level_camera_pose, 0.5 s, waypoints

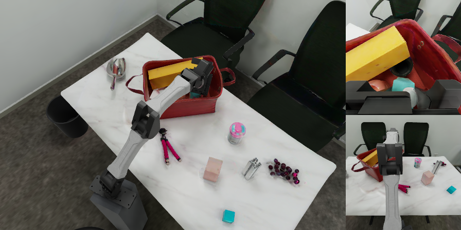R 113 1073 800, 17 78 60, 95 2 -30, 56. Camera 1181, 0 85 53, 100 0 0
R528768450517578560595502470056

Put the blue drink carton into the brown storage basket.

R528769450517578560596501471068
